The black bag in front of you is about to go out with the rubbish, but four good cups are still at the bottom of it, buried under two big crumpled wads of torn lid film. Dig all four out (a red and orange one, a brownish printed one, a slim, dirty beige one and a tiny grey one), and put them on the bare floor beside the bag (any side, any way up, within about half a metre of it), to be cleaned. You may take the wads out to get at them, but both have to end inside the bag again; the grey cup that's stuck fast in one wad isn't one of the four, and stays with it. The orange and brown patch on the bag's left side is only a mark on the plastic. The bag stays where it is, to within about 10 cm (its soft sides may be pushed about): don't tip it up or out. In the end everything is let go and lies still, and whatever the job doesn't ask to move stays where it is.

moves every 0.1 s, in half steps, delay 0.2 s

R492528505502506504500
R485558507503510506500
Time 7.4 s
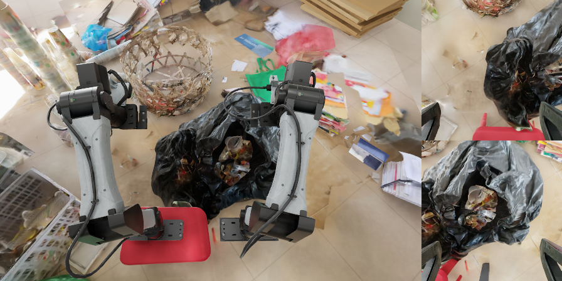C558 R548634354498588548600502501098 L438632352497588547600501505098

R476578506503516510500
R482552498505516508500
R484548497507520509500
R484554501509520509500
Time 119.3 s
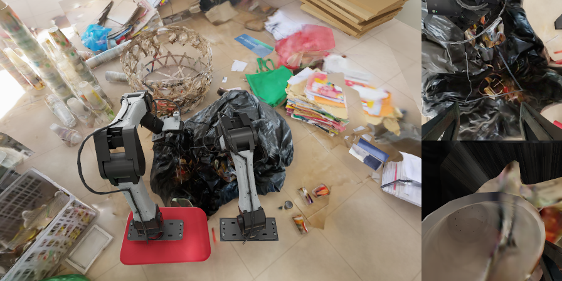C558 R531749393532581549573512432095 L465685367554584498498499400060

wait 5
R492498497505486508500
R486496495512474517500
R478492484510464523500
R478484478511458527500
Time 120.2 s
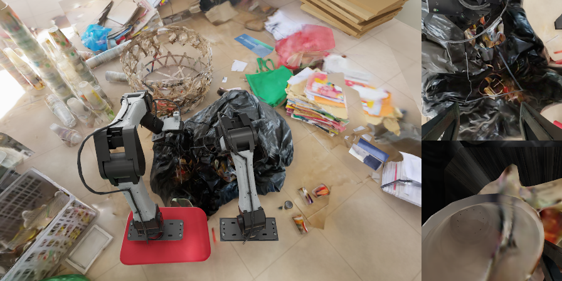C558 R530748394530579553574516434095 L465685367554584498498499400060

R484462457511472527500
R488444437510484525500
R491424428510496521500
R497408442516504519500
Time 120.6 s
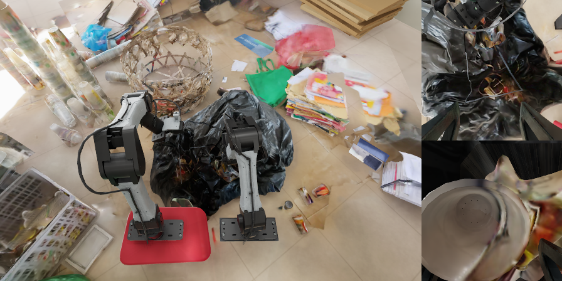C558 R530746388515577563579529446095 L465685367554584498498499400060

R502396456506510503500
R506390461495514490500
R509372465488516481500
R509360469488518477500
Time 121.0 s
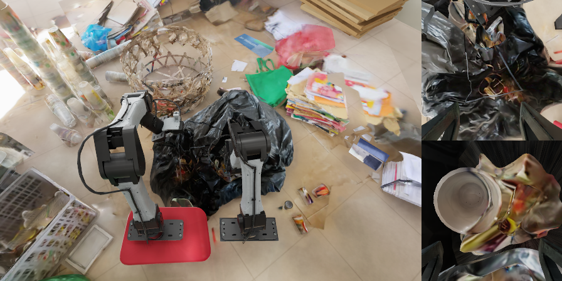C558 R532735374513578561577530444095 L465685367554584498498499400060

R509350471491520485500
R508340483499522494500
R505336488502524500500
R502340482500524502500
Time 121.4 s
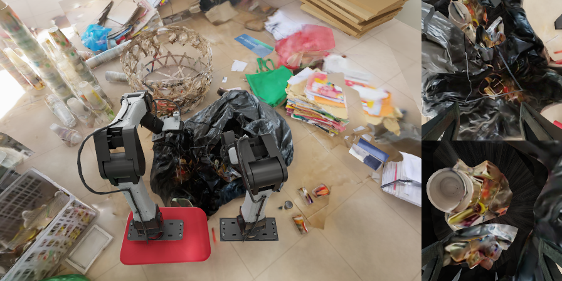C558 R535714360529587540574506433095 L465685367554584498498499400060

R496386500509516505500
R492430517517510507500
R491466515512504505500
R493476509506502503500
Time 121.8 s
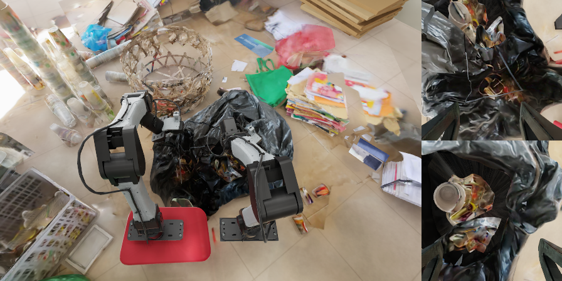C558 R536698357533588535568503427095 L465685367554584498498499400060

R493476509506500501500
R493476509506500501500
R493476511508500503500
R495482509506500501500
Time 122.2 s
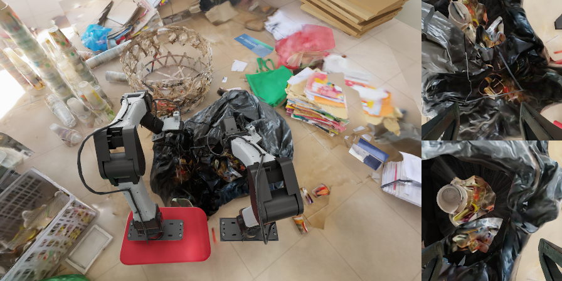C558 R535697357533588535567504426095 L465685367554584498498499400060

R496490504
hold
hold
hold
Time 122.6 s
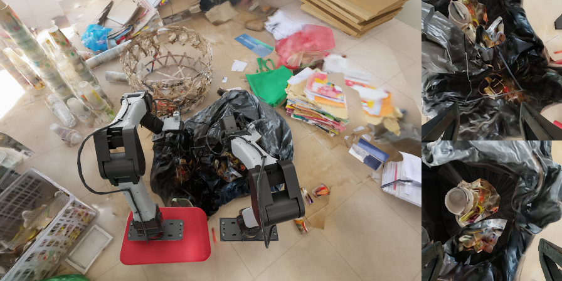C558 R535694359532587538567507426095 L465685367554584498498499400060

hold
hold
hold
hold
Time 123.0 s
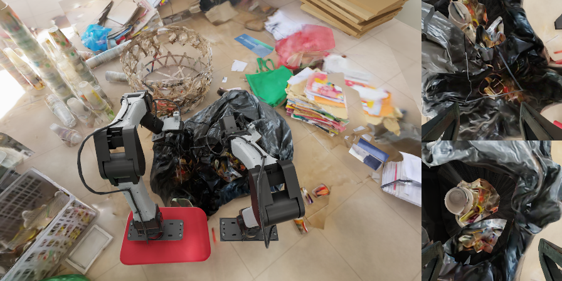C558 R535694359532587538567507426095 L465685367554584498498499400060

hold
hold
hold
hold
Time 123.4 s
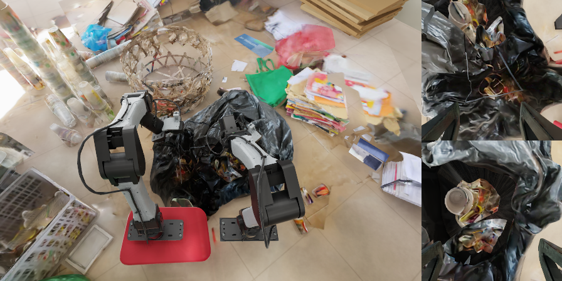C558 R535694359532587538567507426095 L465685367554584498498499400060

hold
hold
hold
hold
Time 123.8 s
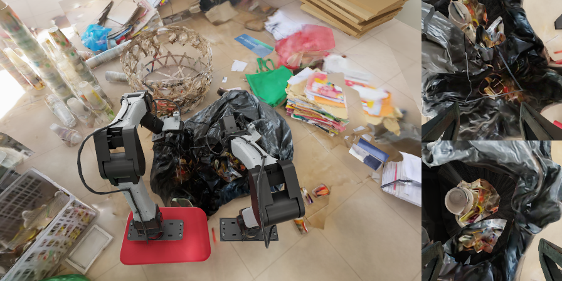C558 R535694359532587538567507426095 L465685367554584498498499400060

done
